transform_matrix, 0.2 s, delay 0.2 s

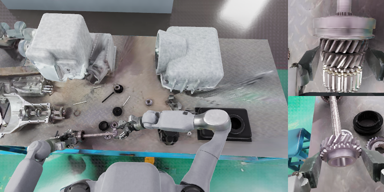R 322 169 71, -15 75 -65, 98 5 -17, 59. L 301 427 32, 43 -29 -86, -90 -13 -41, 64. Camera 77 -33 1231, 41 2 -91, 4 -100 -1
right matrix: 0.093 0.984 -0.154 0.322 0.661 0.055 0.748 0.169 0.744 -0.172 -0.645 0.071; gripper: 0.059
left matrix: -0.009 -0.903 0.430 0.301 -0.949 -0.129 -0.289 0.427 0.316 -0.411 -0.855 0.032; gripper: 0.064

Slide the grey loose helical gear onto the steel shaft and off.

right matrix: 0.109 0.970 -0.218 0.330 0.614 0.107 0.782 0.138 0.781 -0.219 -0.584 0.094; gripper: 0.018
left matrix: -0.008 -0.908 0.419 0.299 -0.949 -0.125 -0.290 0.428 0.316 -0.400 -0.860 0.043; gripper: 0.022
